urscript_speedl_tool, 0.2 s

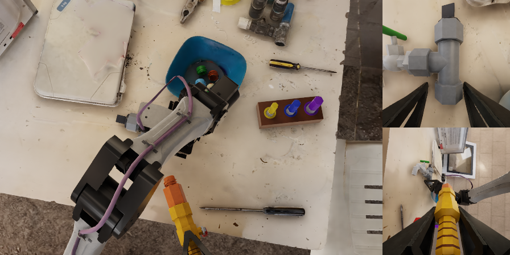R -1 833 -11, -33 11 94, -4 -99 10, 38. L -53 968 224, -40 91 8, 24 2 97, 61. Camera 990, 0 97 24, 100 0 0

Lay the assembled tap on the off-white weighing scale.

speedl(in_tool([0.000, 0.000, 0.000, 0.00, 0.01, 0.01]), a=5) # right
rq_move(255) # right
speedl(in_tool([0.000, 0.002, 0.000, 0.00, 0.00, 0.00]), a=5) # left
rq_move(83) # left
